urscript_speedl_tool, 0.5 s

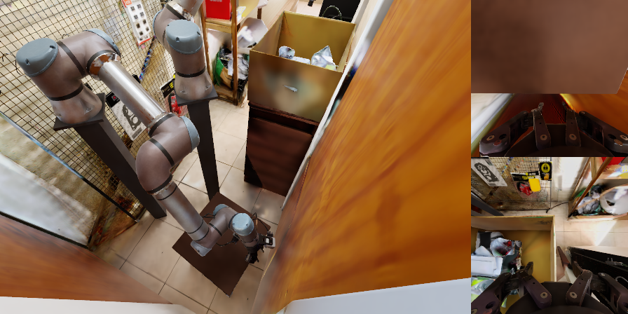R 395 412 1272, -10 99 4, 42 0 91, 88. L 118 1090 203, 29 93 -20, 57 0 82, 44. Camera 746, 0 81 58, 100 0 0

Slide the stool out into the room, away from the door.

speedl(in_tool([0.000, 0.000, 0.000, 0.00, 0.00, 0.00]), a=5) # right
rq_move(0) # right
speedl(in_tool([0.001, 0.001, 0.000, 0.00, 0.00, 0.00]), a=5) # left
rq_move(129) # left
